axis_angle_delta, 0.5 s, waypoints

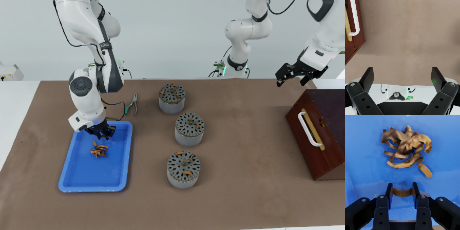R 540 -341 39, -4 -3 -100, -15 -99 4, 34. L 518 393 330, -14 0 -99, 4 -100 0, 88. Camera 1037 -77 865, -59 5 -80, 5 100 3

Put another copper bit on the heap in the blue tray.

right position: 1.0 0.1 -1.7; rotation: 0.65 -0.73 -0.18 2.3; gripper: 0.0
